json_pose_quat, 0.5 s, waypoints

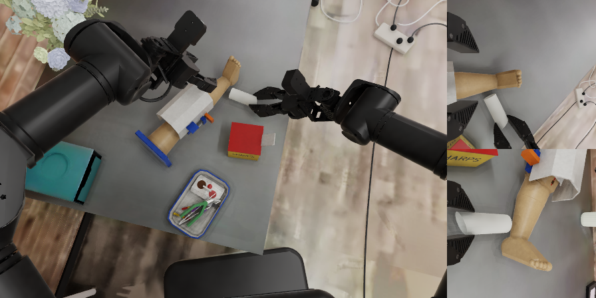R 592 -110 36, 38 65 -66, 87 -49 2, 33. L 621 42 188, 38 -37 -85, -81 -57 -12, 69. Camera 190 35 901, 29 -3 -96, -11 -99 0
{"right": {"position": [0.592, -0.110, 0.036], "rotation": [0.202, -0.785, -0.462, -0.360], "gripper": 0.033}, "left": {"position": [0.621, 0.042, 0.188], "rotation": [0.074, 0.846, -0.458, 0.264], "gripper": 0.069}}

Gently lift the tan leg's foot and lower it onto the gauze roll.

{"right": {"rotation": [0.201, -0.785, -0.462, -0.360], "gripper": 0.000}, "left": {"position": [0.641, 0.015, 0.180], "rotation": [0.101, 0.847, -0.433, 0.292], "gripper": 0.070}}
